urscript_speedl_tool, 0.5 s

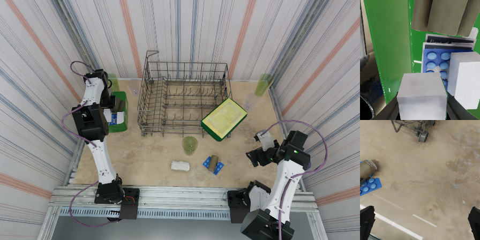R 338 781 333, -24 82 52, 91 0 41, 90. L -398 845 598, -15 99 -1, 98 15 14, 36. Camera 952, 0 84 54, 100 0 0

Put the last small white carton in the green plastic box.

speedl(in_tool([0.000, 0.000, 0.000, 0.00, 0.00, 0.00]), a=5) # right
rq_move(0) # right
speedl(in_tool([-0.001, 0.003, 0.043, -0.02, -0.03, 0.00]), a=5) # left
rq_move(154) # left
